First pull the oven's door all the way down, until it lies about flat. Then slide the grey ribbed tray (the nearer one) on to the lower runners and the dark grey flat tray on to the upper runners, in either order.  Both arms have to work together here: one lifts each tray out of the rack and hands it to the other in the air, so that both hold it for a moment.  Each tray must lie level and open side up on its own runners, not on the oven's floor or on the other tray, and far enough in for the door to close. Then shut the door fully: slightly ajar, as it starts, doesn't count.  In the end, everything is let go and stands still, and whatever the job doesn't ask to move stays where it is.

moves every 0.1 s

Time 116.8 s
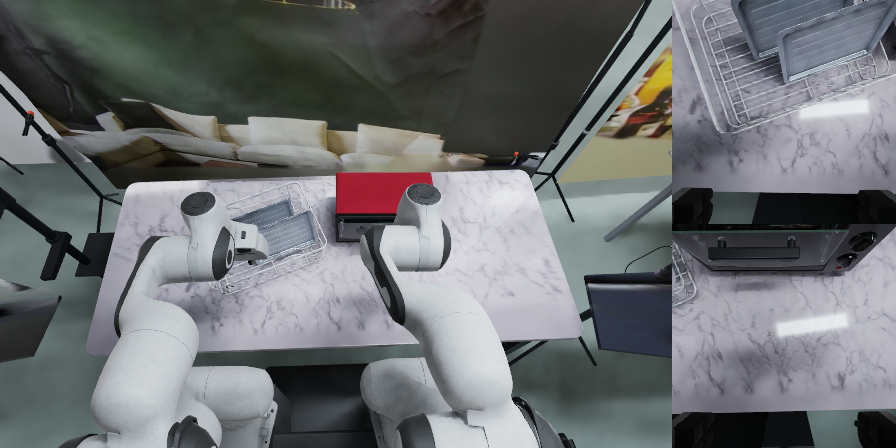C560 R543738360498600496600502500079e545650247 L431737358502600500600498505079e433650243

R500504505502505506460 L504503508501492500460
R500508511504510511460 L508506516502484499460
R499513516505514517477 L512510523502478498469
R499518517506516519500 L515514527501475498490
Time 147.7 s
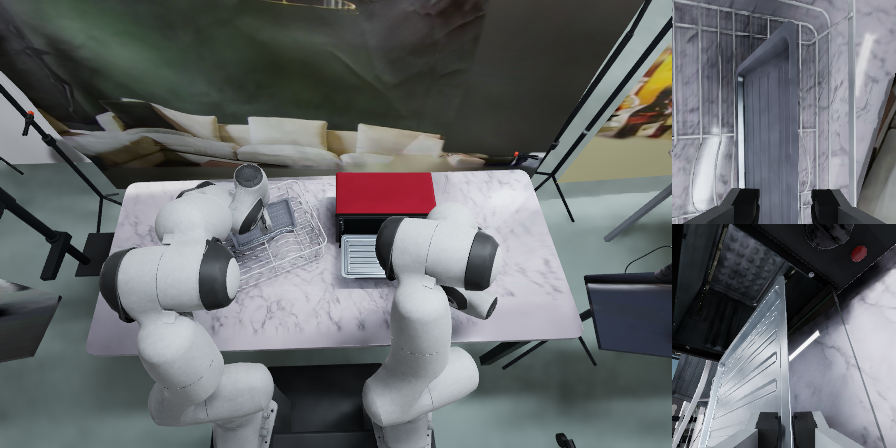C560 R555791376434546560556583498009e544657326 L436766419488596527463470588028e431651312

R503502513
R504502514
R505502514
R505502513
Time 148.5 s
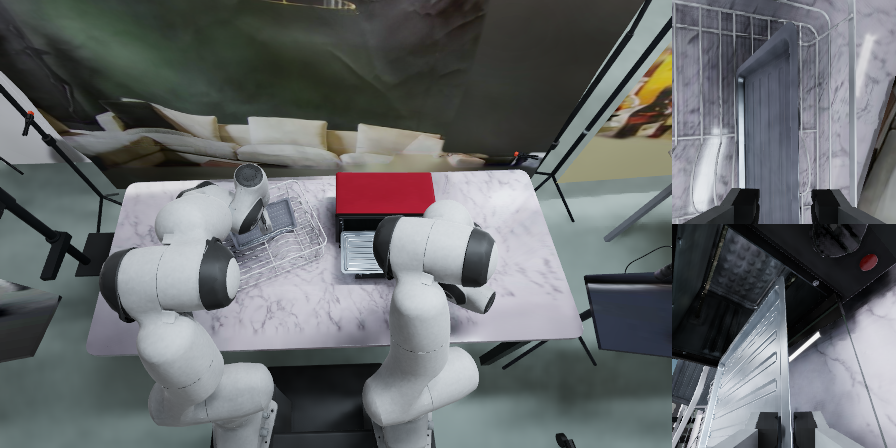C560 R555791380434546560557582500009e543659328 L436766418488596527463471588028e431651312

R504501507498500502492
R504501506498501502492
R504501506498501502492
R504501506498501502492
R504501505498500502492
R504501505498500502492
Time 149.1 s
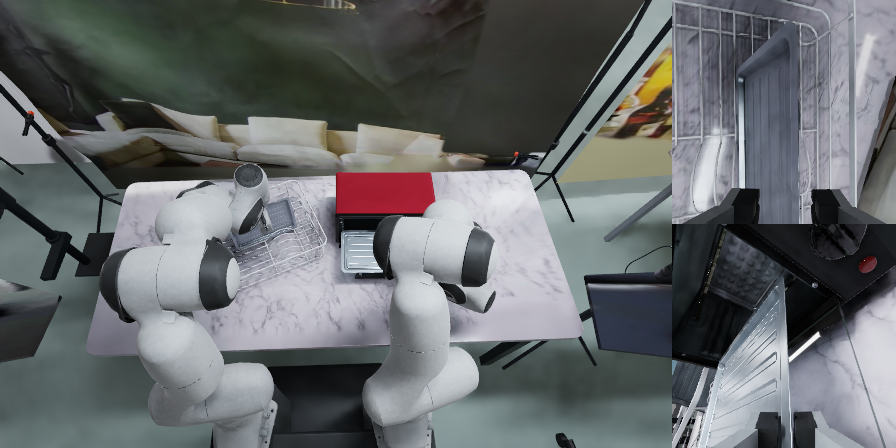C560 R555791380434546560557582499009e543659328 L436766418488596527463471588028e431651312

R503501505
R503501504
R502501503
R502501503
R502501503
R502500505
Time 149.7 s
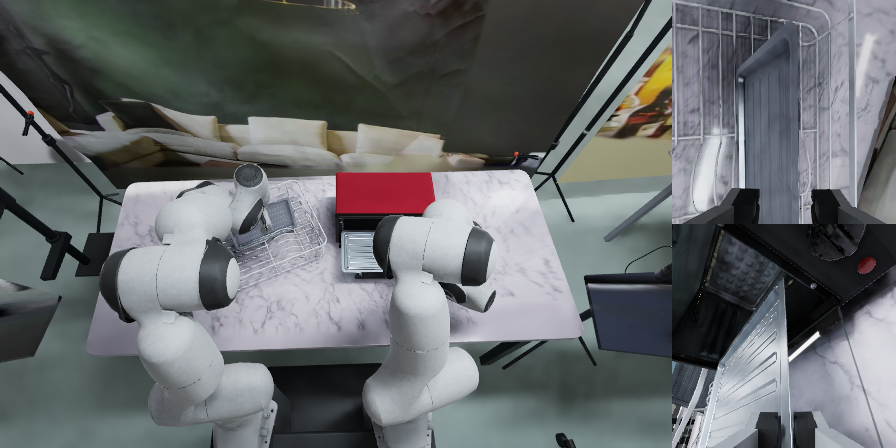C560 R556791381434546560557582499009e543659328 L436766418488596527463471588028e431651312

R503500506
R503500507
R502500507
R502501507
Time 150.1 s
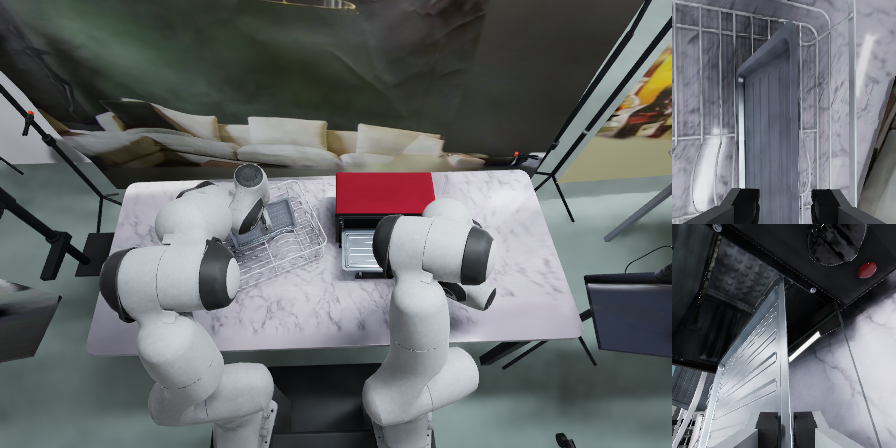C560 R556791382434546559556583499009e543659329 L436766418488596527463471588028e431651312

R501501507
R502500507
R502500507
R502500508
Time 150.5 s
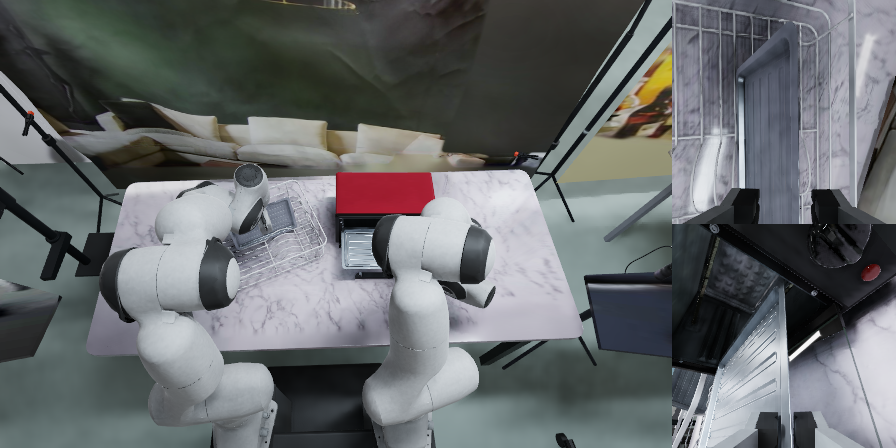C560 R556791384434546559556583499008e542660329 L436766418488596527463471588028e431651312

R502500509
R502500511
R503500512
R503501511
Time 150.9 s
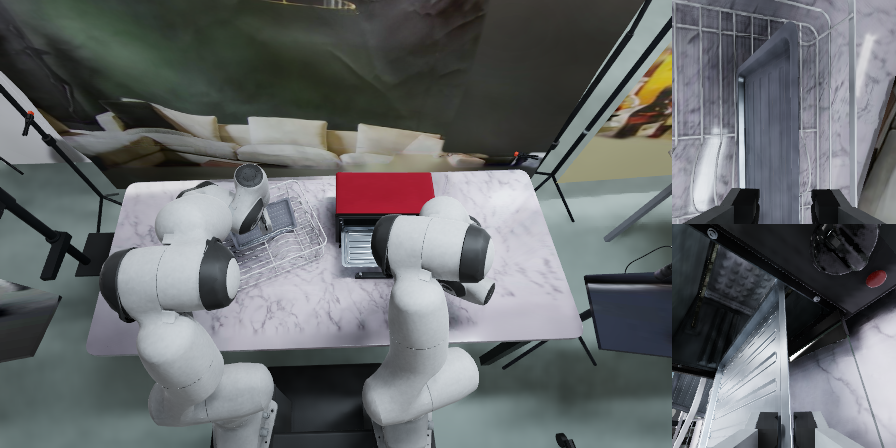C560 R556791386433546559556583499008e542660330 L436766418488596527463471588028e431651312

R503501511
R503501512
R502501511
R503500512
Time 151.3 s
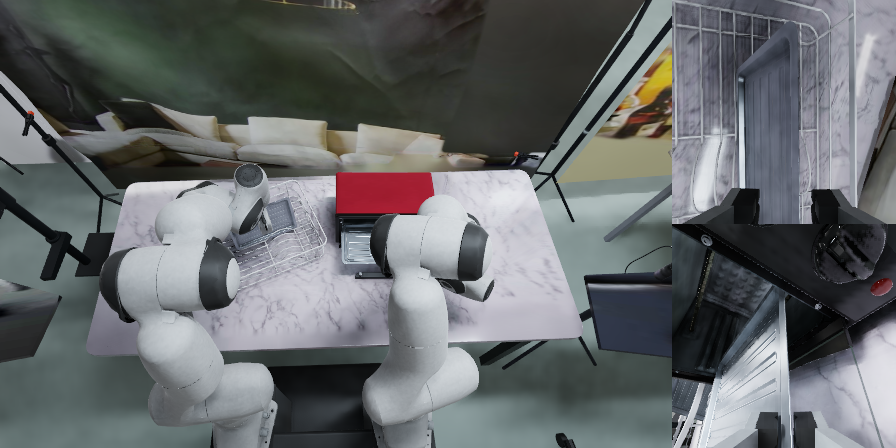C560 R556791388433546559556583499008e542661331 L436766418488596527463471588028e431651312

R503500512
R503500511
R503500512
R503501512
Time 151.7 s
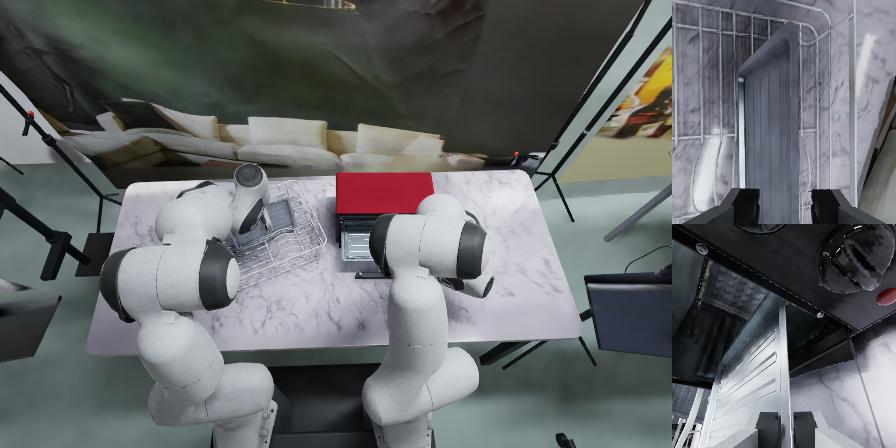C560 R556791391433545559556583499008e541662332 L436766418488596527463471588028e431651312

R503501511
R503501512
R503501512
R503500512
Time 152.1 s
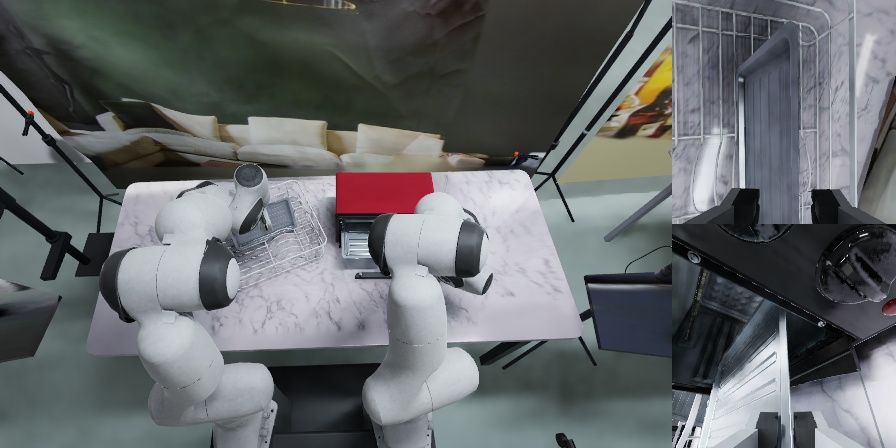C560 R556791393433545559555583499008e541662333 L436766418488596527463471588028e431651312

R503500512
R503500513
R503500512
R503500512
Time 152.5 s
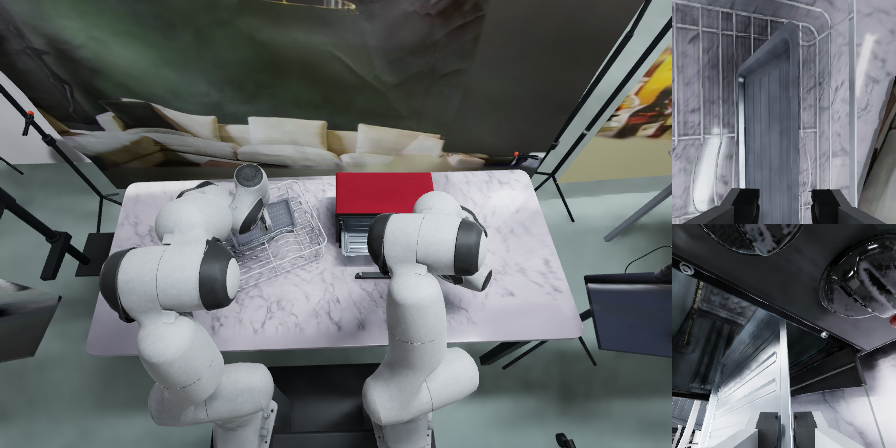C560 R556791396433545559555583499008e541663333 L436766418488596527463471588028e431651312

R503500513
R503500512
R503500513
R503500513
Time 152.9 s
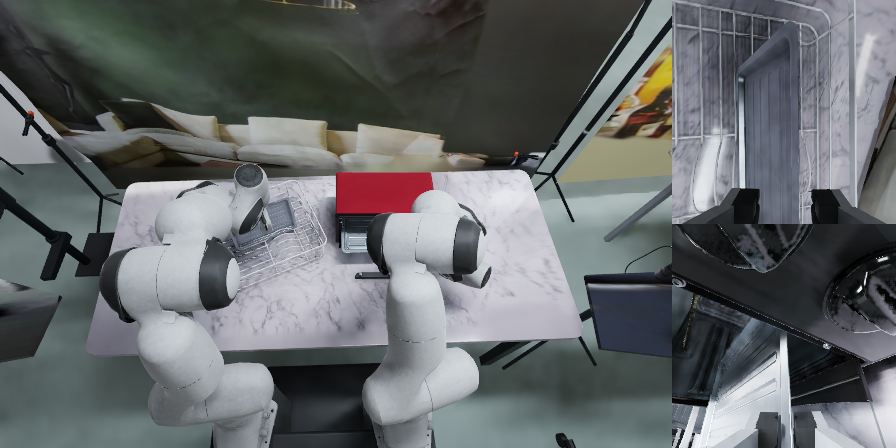C560 R556791398433545559555584499008e540664334 L436766418488596527463471588028e431651312

R503500512
R504500513
R504500513
R504500513
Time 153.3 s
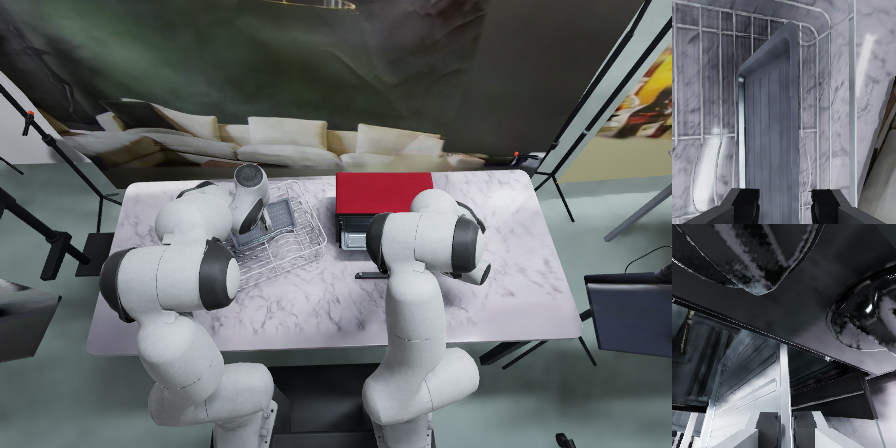C560 R556791401433545559555584499008e540665335 L436766418488596527463471588028e431651312

R504500513
R504500514
R504499513
R504499510
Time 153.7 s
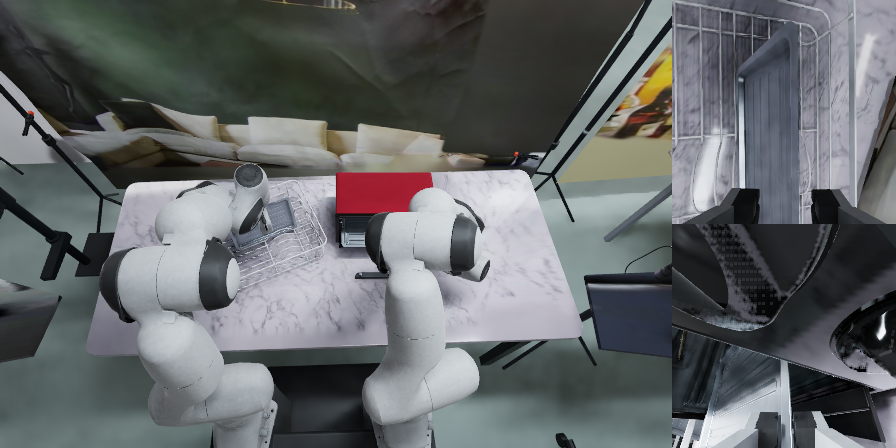C560 R556791403432545559555584499008e540666336 L436766418488596527463471588028e431651312

R503499508
R503499506
R503499505
R503499505
R503499505
